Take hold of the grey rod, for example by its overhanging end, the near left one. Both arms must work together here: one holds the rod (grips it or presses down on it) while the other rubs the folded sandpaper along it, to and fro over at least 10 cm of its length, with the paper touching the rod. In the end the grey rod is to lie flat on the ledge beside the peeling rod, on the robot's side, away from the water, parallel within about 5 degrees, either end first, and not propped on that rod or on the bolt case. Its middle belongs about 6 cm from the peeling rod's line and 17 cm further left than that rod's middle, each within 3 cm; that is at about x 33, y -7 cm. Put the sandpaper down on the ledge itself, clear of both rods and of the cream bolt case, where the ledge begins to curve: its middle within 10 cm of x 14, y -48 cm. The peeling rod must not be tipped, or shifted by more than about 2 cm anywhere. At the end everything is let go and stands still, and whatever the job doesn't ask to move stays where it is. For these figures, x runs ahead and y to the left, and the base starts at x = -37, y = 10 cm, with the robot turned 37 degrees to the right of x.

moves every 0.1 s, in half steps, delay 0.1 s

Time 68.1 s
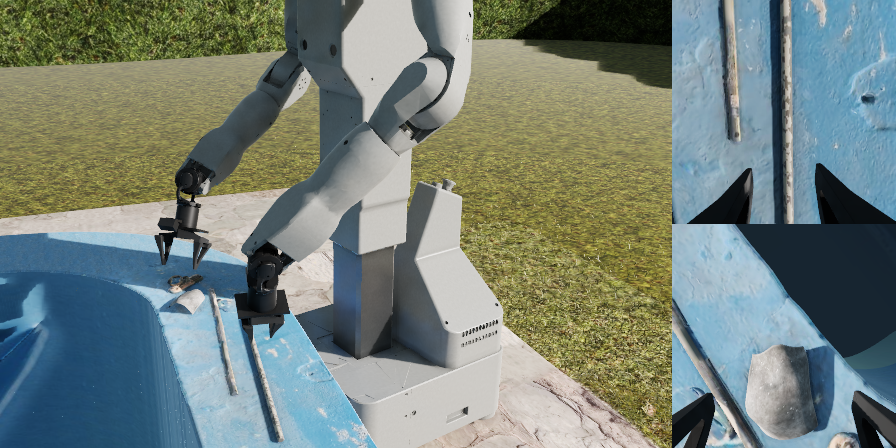C520 R400692694487590458405500530084e471589786 L461691600492594532597500524038e544566593 E500569

hold
hold
hold
hold
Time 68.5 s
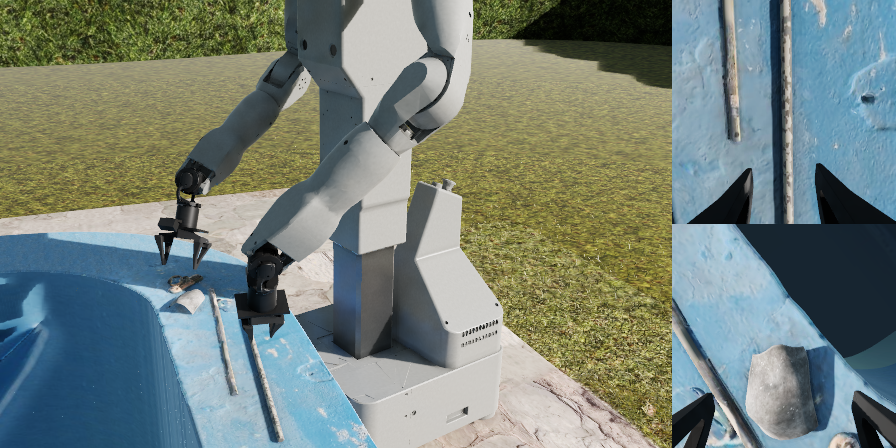C520 R400692694487590458405500530084e471589786 L461691600492594532597500524038e544566593 E500569

hold
hold
hold
hold
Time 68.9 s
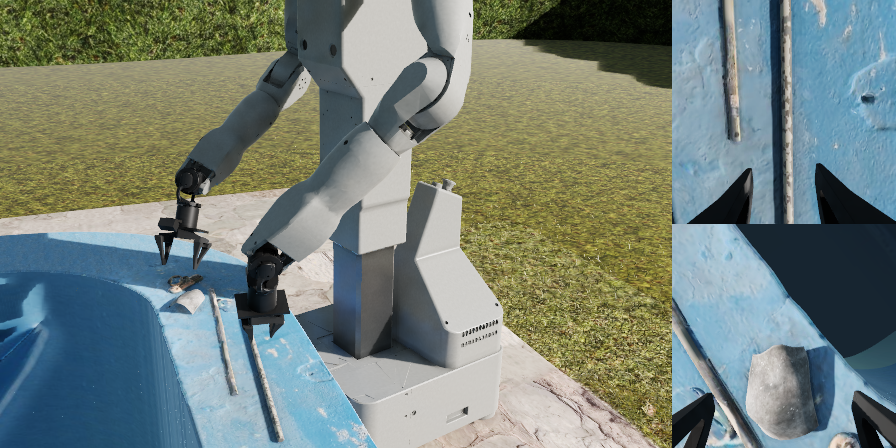C520 R400692694487590458405500530084e471589786 L461691600492594532597500524038e544566593 E500569

hold
R500504500
hold
hold
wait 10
done
